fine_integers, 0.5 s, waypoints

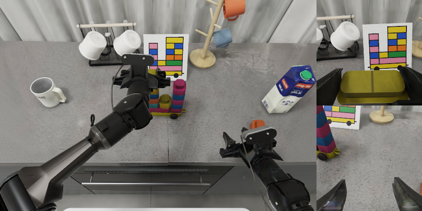R 263 -244 135, 88 17 -44, 20 -98 2, 64. L 425 41 236, 92 -3 -40, -3 -100 1, 70. Camera -3 5 697, 55 -1 -84, 0 -100 1
26282,-24353,13489,-25814,-2725,-16046,6355,42453,4095,23556,26115,-279,17067,7040

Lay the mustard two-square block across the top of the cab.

26277,-24360,13487,-25818,-2727,-16046,6438,42688,3816,22199,26308,-380,16944,2926
